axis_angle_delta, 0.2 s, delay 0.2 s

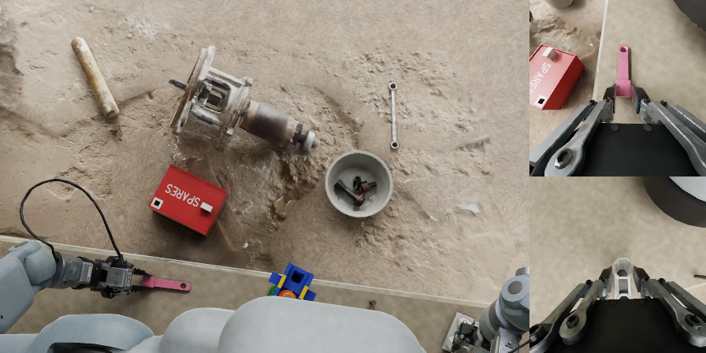R 62 -389 186, -36 9 -93, 26 97 -1, 34. L 119 320 117, 2 -66 -75, -100 -4 0, 24. Camera 100 44 1551, 21 3 -98, 14 -99 0

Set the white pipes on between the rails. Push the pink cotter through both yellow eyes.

right position: 2.9 5.8 6.5; rotation: 0.42 0.88 -0.22 1.9; gripper: 0.0
left position: 0.0 0.0 0.0; rotation: 0.03 0.63 -0.78 0.1; gripper: 0.0
